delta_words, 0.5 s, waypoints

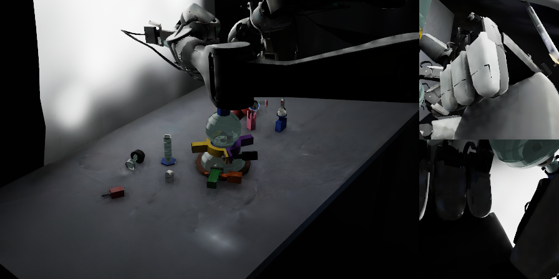R 39 538 1219, -83 52 -21, -3 -41 -91, 62, tips 42 117 70, 45 30 77, 27 74 5, 40 74 -9, 51 73 -27. L -46 499 1236, 22 90 36, 27 -42 87, 17, tips 36 -94 67, 35 -50 69, 12 -75 5, 24 -76 -10, 38 -77 -26. Camera 737, 0 51 86, 100 0 0

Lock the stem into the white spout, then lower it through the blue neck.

R left 1 up 2 away 1 tipleft 1 close 44t500500500r500500500 L right 6 down 4 near 1 tipaway 1 cw 1 tipright 1 close 17t500500500i500500500l500500500
